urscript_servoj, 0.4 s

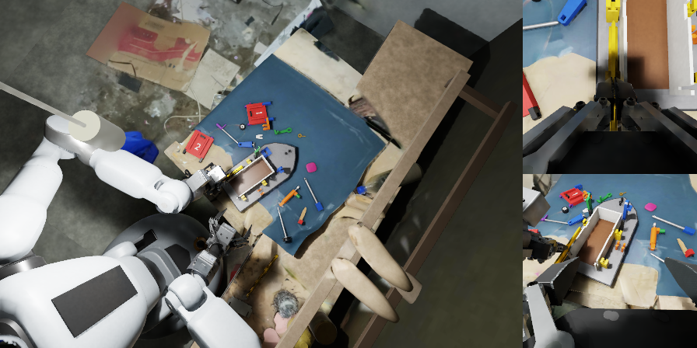R joints 21 55 -98 132 94 15 71, 390 -16 171, 71 29 -64, 37 -93 0, 98. L joints 30 -45 39 -116 -97 21 -72, 428 142 51, 51 -1 -86, -1 -100 0, 5. Camera 463 -40 1087, 8 11 -99, 81 -59 0
servoj([0.3627, 0.9572, -1.7145, 2.3109, 1.6370, 0.2683, 1.2347]) # right
rq_move(0) # right
servoj([0.5241, -0.7823, 0.6732, -2.0325, -1.6948, 0.3716, -1.2603]) # left
rq_move(243) # left

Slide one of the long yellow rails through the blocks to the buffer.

servoj([0.4862, -0.7895, 0.6871, -2.0006, -1.7140, 0.3766, -1.2453]) # left
rq_move(255) # left
